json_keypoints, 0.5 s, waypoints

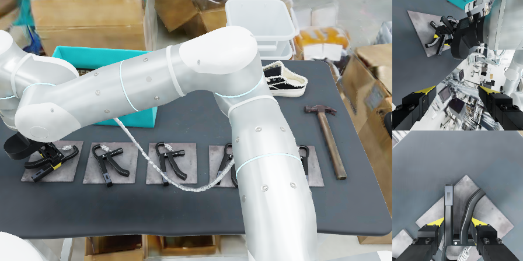R 703 390 23, -1 0 -100, 69 73 0, 47. L 611 535 192, -47 -68 -56, -17 -55 82, 85. Camera 141 -4 849, 63 -3 -77, -2 -100 2
{"right": {"points": [704.1, 390.2, 143.3, 680.3, 366.3, 23.4, 726.0, 414.6, 23.2]}, "left": {"points": [667.5, 616.8, 259.1, 602.1, 506.1, 234.7, 620.1, 563.7, 149.2]}}

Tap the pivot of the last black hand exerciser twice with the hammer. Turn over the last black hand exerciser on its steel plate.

{"right": {"points": [705.4, 390.2, 141.4, 675.8, 359.0, 21.4, 734.4, 421.7, 21.4]}, "left": {"points": [667.4, 612.1, 274.5, 595.5, 507.3, 242.8, 620.8, 567.5, 160.5]}}
